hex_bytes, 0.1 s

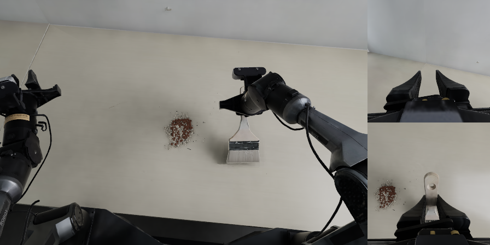R 185 668 370, 3 95 32, 100 -4 2, 23. L -381 512 363, -30 16 94, 95 -1 31, 35. Camera 790, 1 90 43, 100 -1 0

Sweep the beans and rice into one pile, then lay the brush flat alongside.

8AC7287B57AD92E866FFF800800800800800800A4A
